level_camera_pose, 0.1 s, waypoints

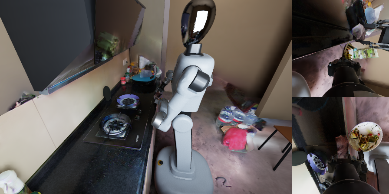R 117 682 1264, -48 87 -11, 85 43 -30, 46. L 202 780 1230, 13 58 80, 40 -77 50, 4. Camera 728, 0 48 88, 100 0 0
R529670566452587489585543470046 L551695558513558580540423550004

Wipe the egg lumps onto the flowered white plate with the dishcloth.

R527666568451587491584544468001 L551695558513558580540423549000
